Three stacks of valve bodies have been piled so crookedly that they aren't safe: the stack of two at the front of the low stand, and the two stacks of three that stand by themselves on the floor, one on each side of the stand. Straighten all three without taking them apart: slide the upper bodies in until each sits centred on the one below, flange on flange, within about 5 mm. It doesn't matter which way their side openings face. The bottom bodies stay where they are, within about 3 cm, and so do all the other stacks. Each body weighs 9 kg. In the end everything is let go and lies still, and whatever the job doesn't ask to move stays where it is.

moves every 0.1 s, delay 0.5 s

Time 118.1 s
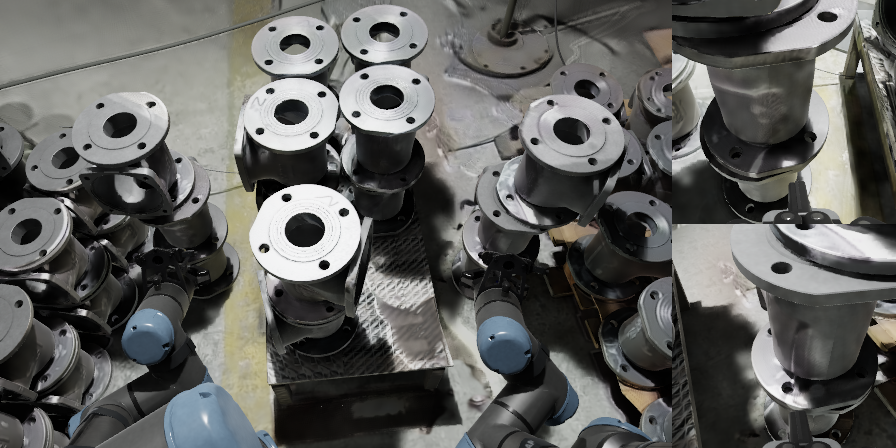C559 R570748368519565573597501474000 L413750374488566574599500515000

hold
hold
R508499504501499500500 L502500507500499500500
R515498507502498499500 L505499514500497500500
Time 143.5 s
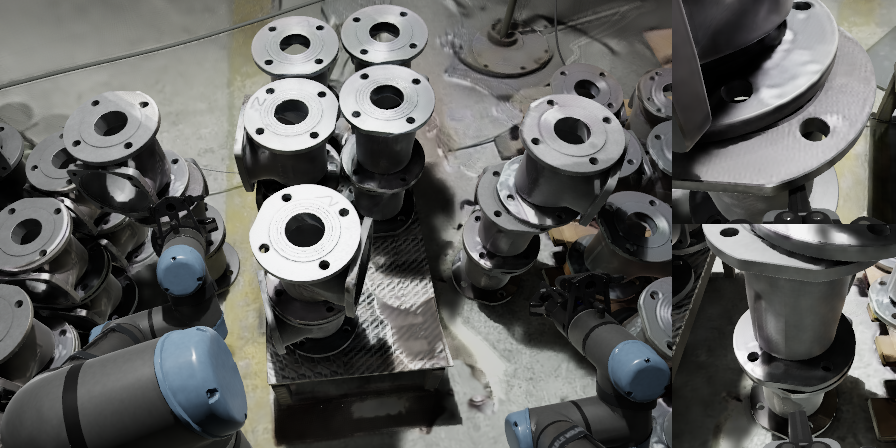C559 R595749359490567574599500513000 L410747399475565571594500533000

L498497501
L498497501
L498497501
L498497501
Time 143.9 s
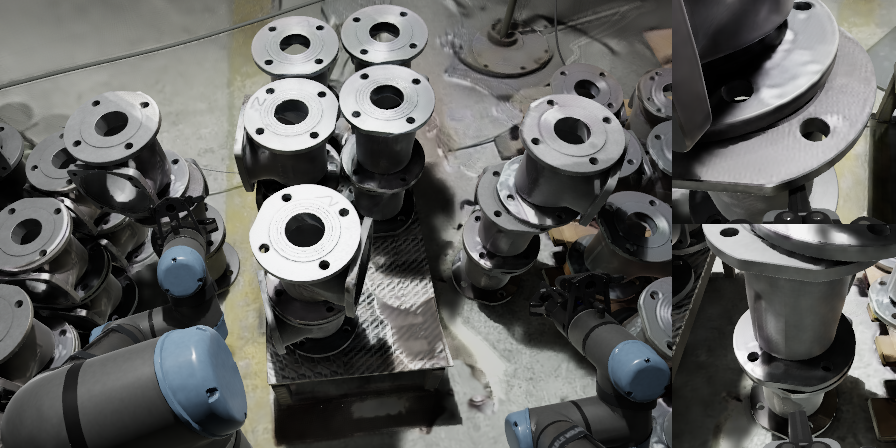C559 R595749359490567574599500513000 L410747399475565572594500533000

L498496501
L499496501
L499497501
L499497501
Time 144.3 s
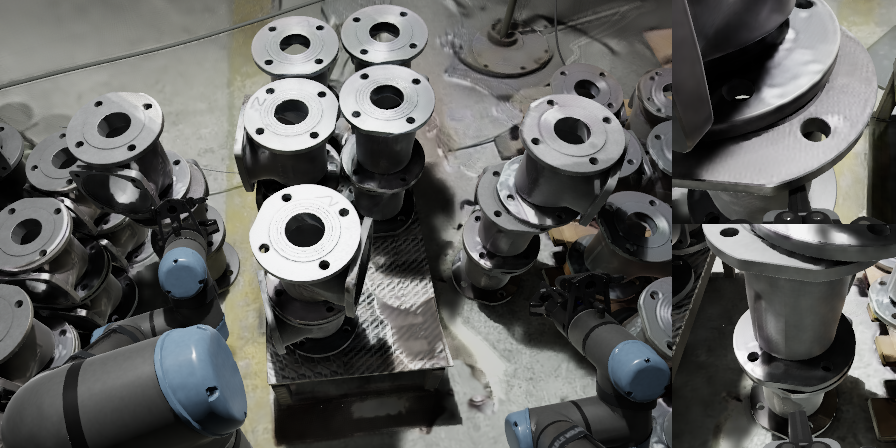C559 R595749359490567574599500513000 L411748399475565572594500533000

L499498501
L499498501
L500499500
hold
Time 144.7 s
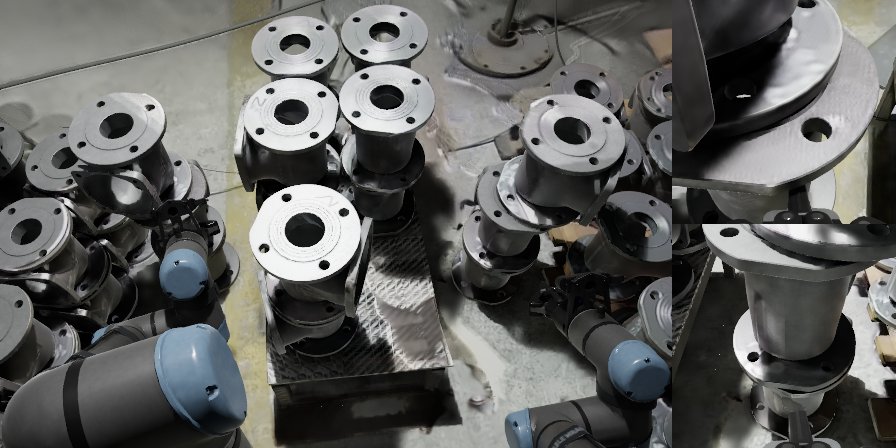C559 R595749359490567574599500513000 L411749398475565572594500533000

L501499499
L501499499
L501499498
L502499498
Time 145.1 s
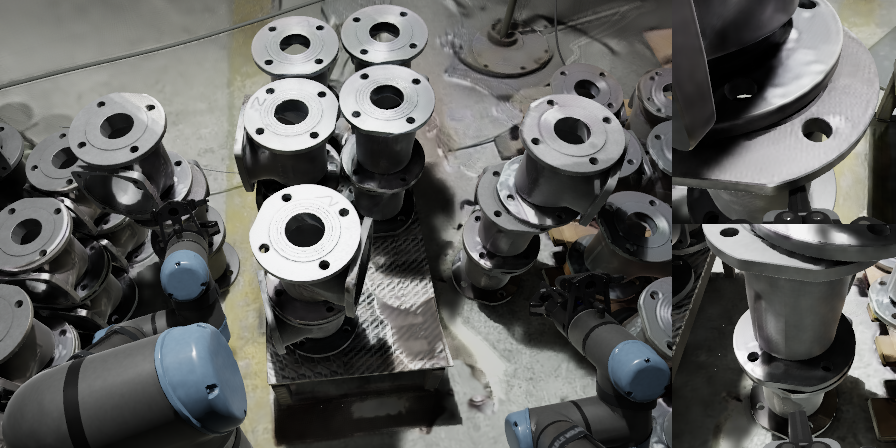C559 R595749359490567574599500513000 L411748398475565572594500533000

L502500497
L503500497
L503500497
L503500497
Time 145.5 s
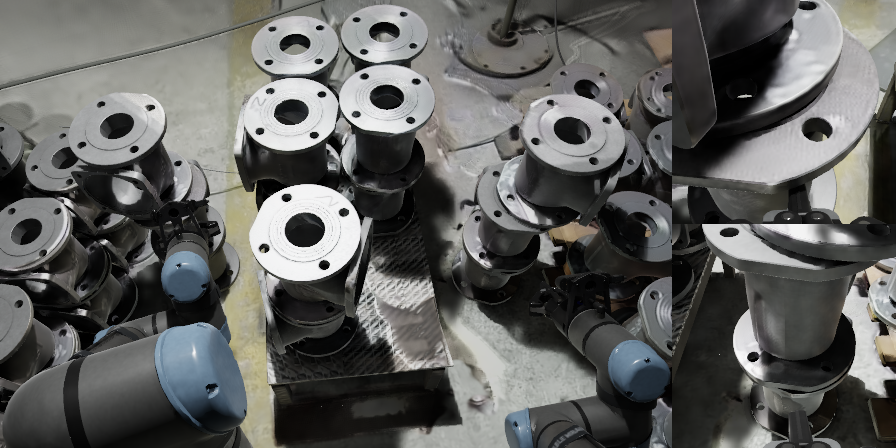C559 R595749359490567574599500513000 L411748398474564572594500533000

L503500497
L503500497
L503500497
L503500497
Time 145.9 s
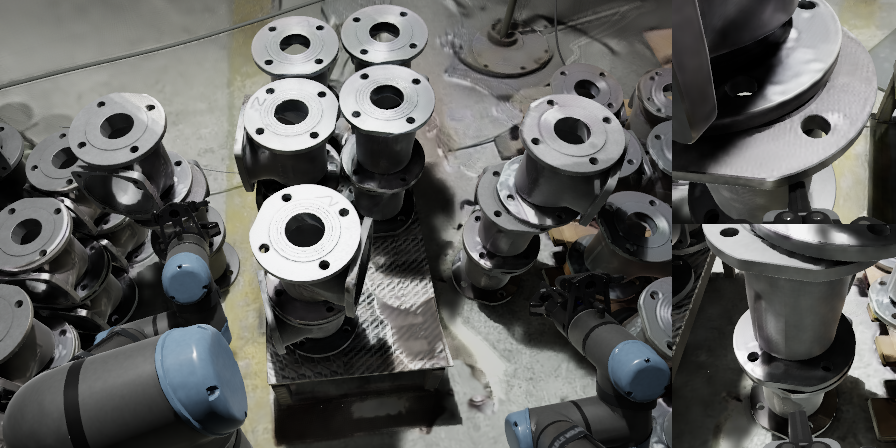C559 R595749359490567574599500513000 L411748398474564572594500533000

L503500497
L502499497
L501499498
hold
